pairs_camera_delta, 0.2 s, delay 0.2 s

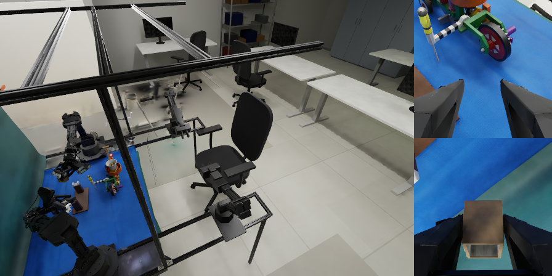R -830 234 1185, -42 82 38, -17 34 -93, 31. L -737 326 1104, 31 -18 93, 94 22 -27, 31. Camera 1182, 0 -77 -63

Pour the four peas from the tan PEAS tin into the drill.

R: position x=+56 y=-23 z=+15 rotation rx=-2.2 ry=+3.5 rz=-1.8 grip=-31 | L: position x=+0 y=+0 z=+0 rotation rx=+0.0 ry=+0.0 rz=-0.1 grip=+1
